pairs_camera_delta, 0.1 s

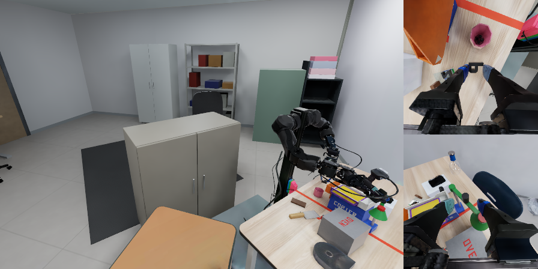R 803 270 850, 88 45 18, -1 39 -92, 47. L 808 302 1251, -26 97 4, -78 -23 58, 29. Camera 843, 0 -92 -39

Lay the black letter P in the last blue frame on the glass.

R: position x=+0 y=+0 z=+0 grip=+1 | L: position x=+18 y=+2 z=+7 rotation rx=+0.3 ry=-3.2 rz=-0.7 grip=-6
